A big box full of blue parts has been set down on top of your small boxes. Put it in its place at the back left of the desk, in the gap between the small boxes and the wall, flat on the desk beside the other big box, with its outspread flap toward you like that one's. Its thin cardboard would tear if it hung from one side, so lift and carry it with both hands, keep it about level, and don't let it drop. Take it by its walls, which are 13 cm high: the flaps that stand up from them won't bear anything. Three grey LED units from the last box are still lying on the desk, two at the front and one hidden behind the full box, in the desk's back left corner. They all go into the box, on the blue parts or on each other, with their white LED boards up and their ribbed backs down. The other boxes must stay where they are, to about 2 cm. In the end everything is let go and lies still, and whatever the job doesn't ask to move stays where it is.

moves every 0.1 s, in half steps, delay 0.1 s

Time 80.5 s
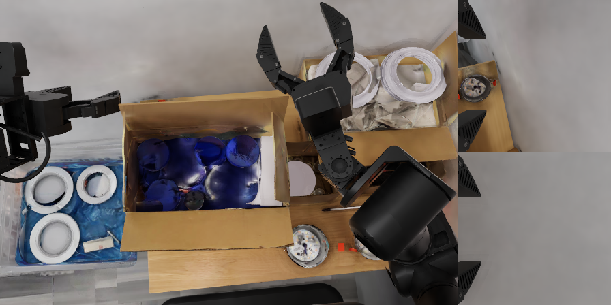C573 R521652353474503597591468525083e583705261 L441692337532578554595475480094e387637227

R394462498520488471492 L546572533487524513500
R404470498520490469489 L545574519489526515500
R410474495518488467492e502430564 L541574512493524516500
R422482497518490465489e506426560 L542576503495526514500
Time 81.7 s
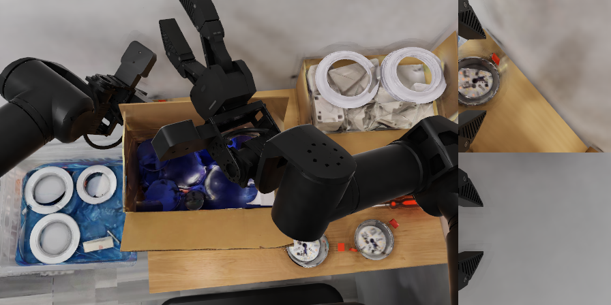C573 R478645351453497588541410518061e583665289 L464732343526592529579497439094e407633261

R480506499516496463500e505412518 L502508498
R486506501516496465500
R488506501516496465500
R492508500514498465500
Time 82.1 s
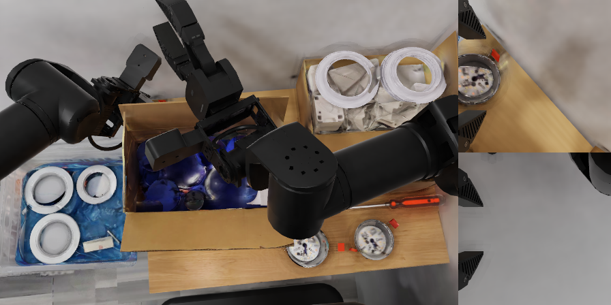C573 R474647350450501586516402510061e583649292 L465734342526592529579497439094e408634262

R494508500514498463500
R496508498514496465500
R500506498514496467500
R502508498512498467500
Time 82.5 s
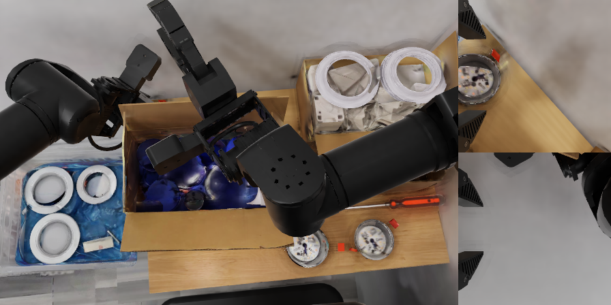C573 R473650351449506586490400501061e582634292 L465734342526592529579497439094e408634262

R502508496510498469500
R506506494510498471500
R510506493508498473500
R510504493507498476500
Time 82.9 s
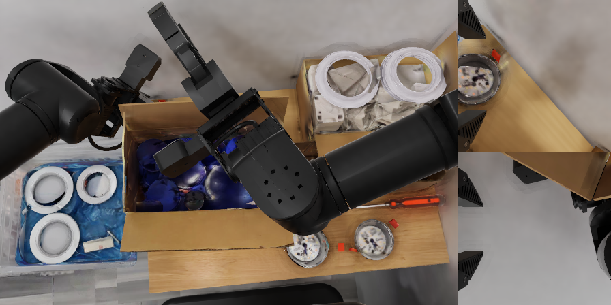C573 R475652350450512586469405495061e581622290 L465734342526592529579497439094e408634262

R512502493507498478500
R508500494505498488500
hold
hold
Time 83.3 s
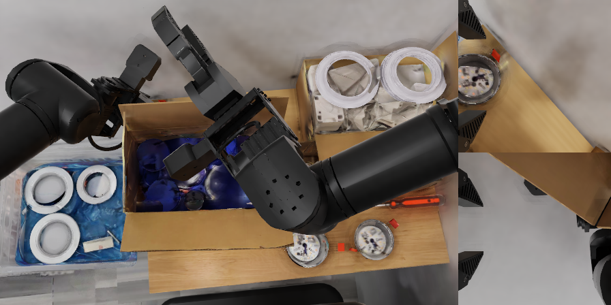C573 R477653349451515586458410491061e581614287 L465734342526592529579497439094e408634262

hold
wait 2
R506506500501498490500 L510524499498508506500
R514512501503494480500 L520548497495516512500
R522512505502492474500 L518556493494512508500
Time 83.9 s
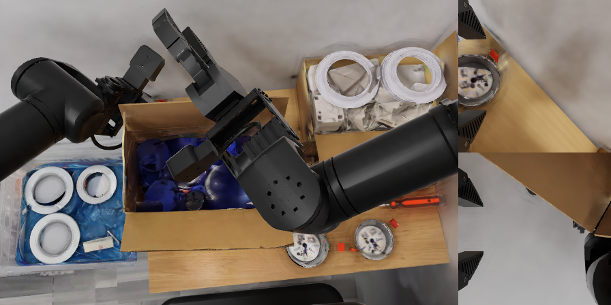C573 R477654349450517585454412490061e581611286 L466737342524593527577499436094e410635264

R531512508502494470500 L504552494
R533512510502492466500 L498538494
R533512510500490464500 L500526494
R537508514498492464500 L500512500500500500460
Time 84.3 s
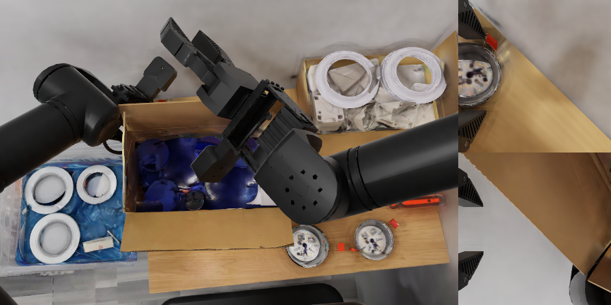C573 R481658349449529581436425486061e584600278 L467746341522594525574500433094e413638267

R537504512498492464500 L500506498500500500460
R523496511501496480500e515480479 L500500500500500500460
R511490509e510500499 L500500498500502500460
R504500504 L502500498500502500460
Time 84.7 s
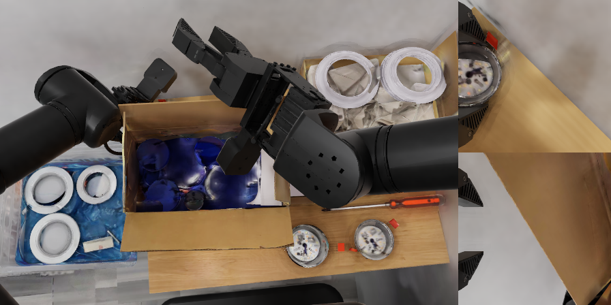C573 R486660350451539578423438483061e587592271 L467747341522594525574500433080e413639268

L500500498500500500460
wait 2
R514506501495498486500 L502478500
R526514498492494470500 L504456500
R534502502492492466500 L512422505500502496490
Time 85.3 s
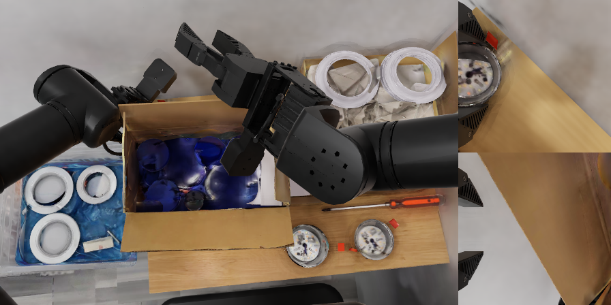C573 R488662349453545576419444483061e588591270 L467745340522595524574500433080e413638267

R536500498490490467500 L518402505500504494490
R538496494486492469500e519486479 L523386509502508492490
R539494490484494471500e517492485 L528382506502510492490
R537490482480494475500 L531382508502510492490
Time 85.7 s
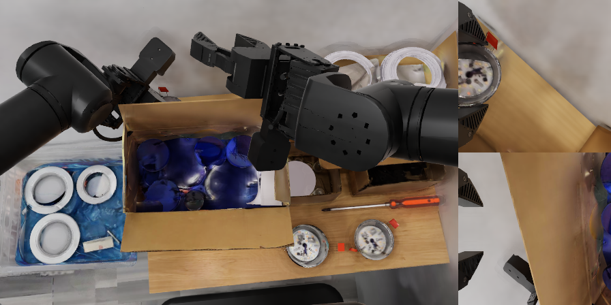C573 R496664347462564567408464482061e590586264 L470727340527594522571496430080e412629265

R538490474478494475500 L534384506502512492490
R542486465475496477495 L532384506504516494490
R542484457473498480495 L534384506504518494490
R541484451471500482500 L538384504504522494490
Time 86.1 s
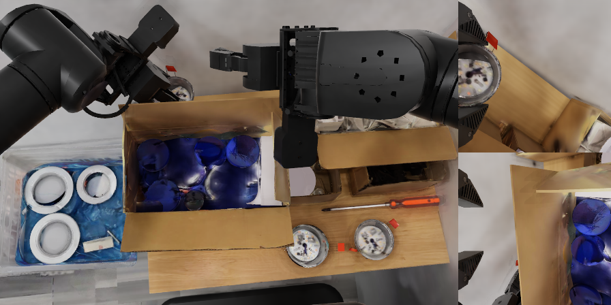C573 R505664339473581552404479484059e591585262 L477704340534592518563492423080e415620262

R541486443471502482500e506506506 L538384502506524494490
R540488437471504484500e508508506 L538390498508530496490
R538492428467506488500 L536394494510534499490
R538496426469508486500 L531408490510536499490
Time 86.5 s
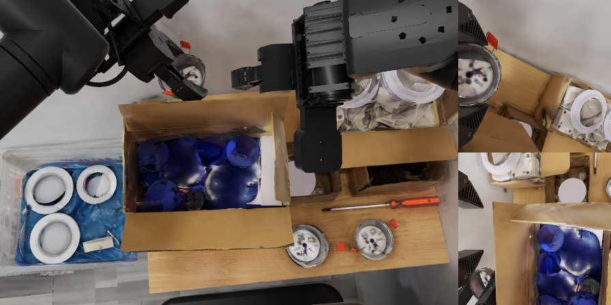C573 R514662326486594532401489490057e592585262 L484682339540591513546493411080e419611261

R538500428473510486500 L527420488510536499490
R532504432477510485500 L519438483510534499490
R528508436481508487500e512498493 L515444479510536501490
R516504465490504493500e512504499 L504456472508538502490
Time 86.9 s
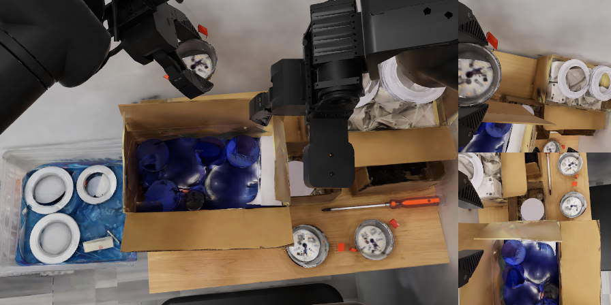C573 R522663311498599513400498499057e592584260 L489667336543590508520499402080e421606259

R501500488 L500462470508536500490
L492472466506536500490
L488478463506538500490
L484486459506536500490
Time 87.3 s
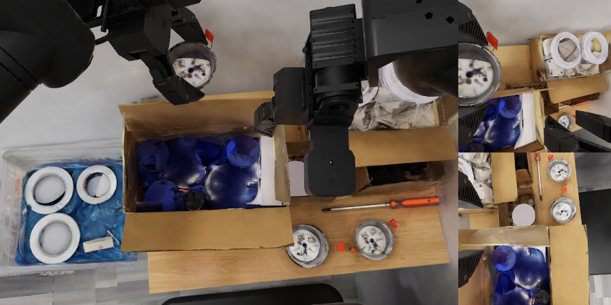C573 R523663308500599510400500500057e594584260 L488660329544590500492504400080e418606257

L481492455504536500490
L481498453502538500490
L481502453502538498490
L483510453502536500490
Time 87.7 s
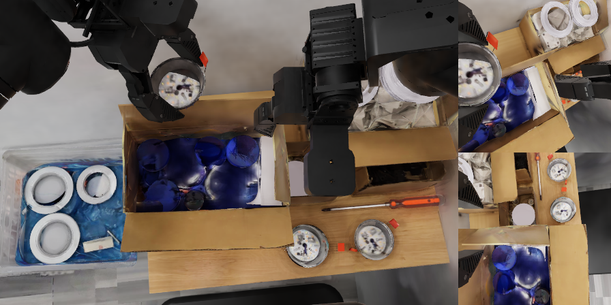C573 R523663308500599510400500500057e594584260 L484659320542590491465507406080e414609255

L485512455502536500490
L489516455502538500490
L491520458502538502490
L498524460502538502490
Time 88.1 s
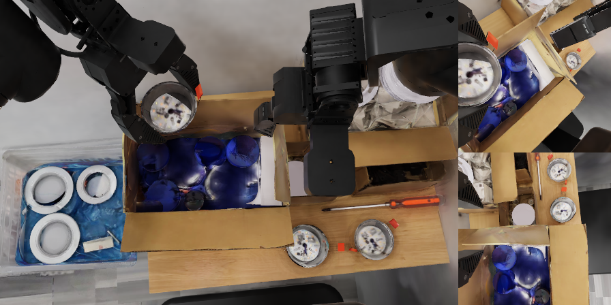C573 R523663308500599510400500500057e594584260 L480663311538591481441508419080e410613254

L502526462502538502490
L508530463500538504490
L512530465500538504490e521496517
L516534467502538504490e525492519
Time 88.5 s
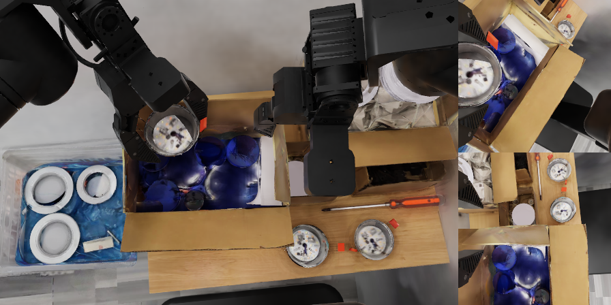C573 R523663308500599510400500500057e594584260 L481669303529592473421507439080e412615257

L516536471502536506490
L520540471502538506490
L522544473502538506490
L527548474500536506490
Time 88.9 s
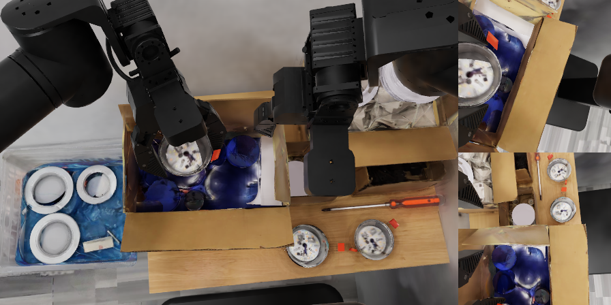C573 R523663308500599510400500500057e594584260 L484677297517593468407505463080e417615262

L531552474500536506490e548498531
L529558478502532504490e546498527
L519560485502528506490
L513554487500518504490
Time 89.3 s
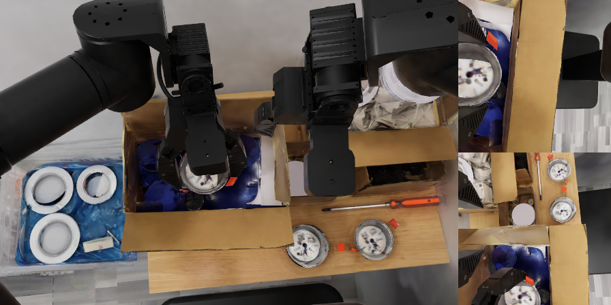C573 R523663308500599510400500500057e594584260 L490688292506594467401501487080e425616268

L511548491500512502490
L506534496500506500490
L504524496
L502510498e508496502
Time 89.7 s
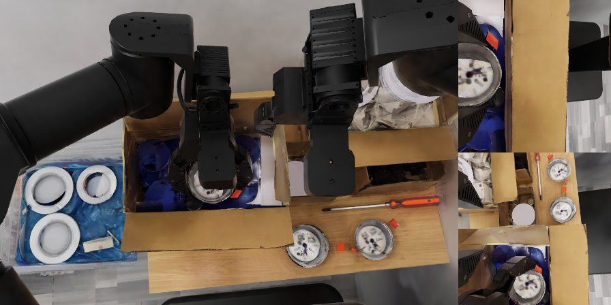C573 R523663308500599510400500500057e594584260 L492697291502594467400500495080e429619271

Le508492502
hold
hold
hold
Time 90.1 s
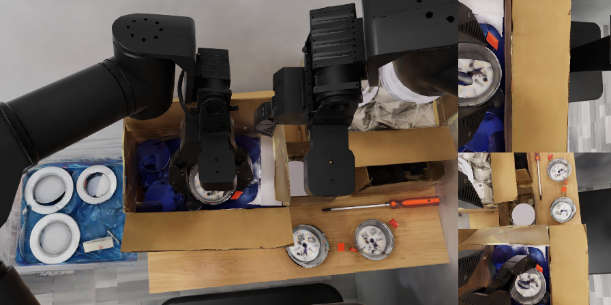C573 R523663308500599510400500500057e594584260 L492698291502594467400500495080e430619271

hold
L500498500500500500514
L500496500500500500512
L498476500500500500509
L498456500500502500505
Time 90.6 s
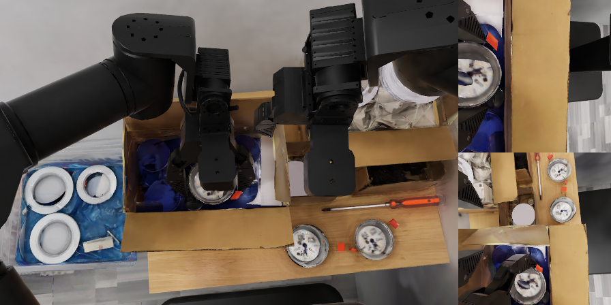C573 R523663308500599510400500500057e594584260 L492697290502594467400500495088e429618271

L492430500506502500500
L486412497508502500500
L467404492518502499500e471434444
L451408489526504498500e455430425
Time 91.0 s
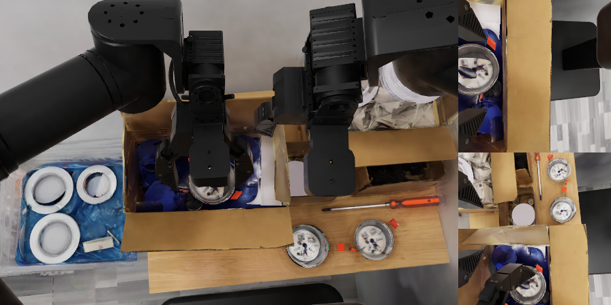C573 R523663308500599510400500500057e594584260 L489682290502595470400500496091e427611266

L438408502532504500483
L435412516534504502483
L428432530534502502472
L418452539532502502480e461486444
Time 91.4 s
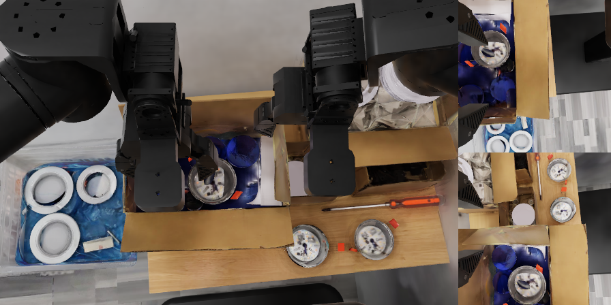C573 R523663308500599510400500500057e594584260 L476665292501600492400501499076e417602251

L416496531524500501488e459502452
L417528525518500501500
L446554509508500500500
L476562501504500498500
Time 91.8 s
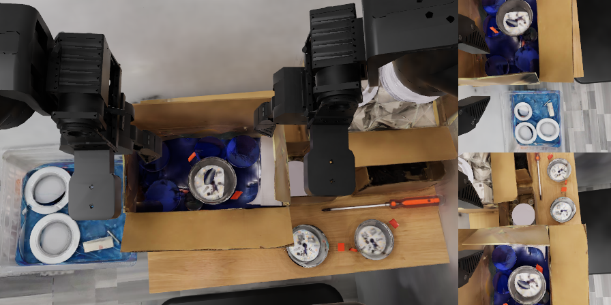C573 R523663308500599510400500500057e594584260 L459665298500600510400500500060e408603243

L492540498
L500512496
hold
hold
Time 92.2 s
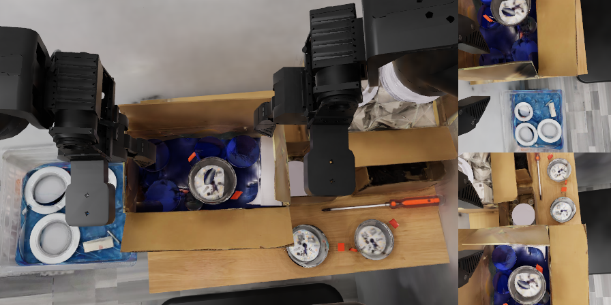C573 R523663308500599510400500500057e594584261 L457672298500599510400500500060e404607242

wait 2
R500530500 L500520500
R500558498 L500542500
R506582492 L500558498
R505590490 L500564498
R505586488e510524525 L500562496498500500494
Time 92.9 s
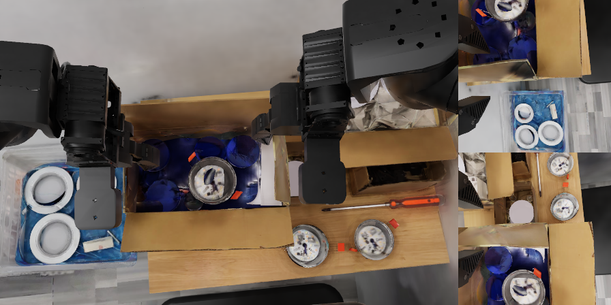C573 R523675308499599511400499500057e594586263 L457680299500599511400500500060e403610243

R505576488e510524525 L500556496498500500494
R501562488498500502489 L500544496498500500487
R504552492500500500489 L500538496498500500490
R504538496500500500489 L498528498498500502489
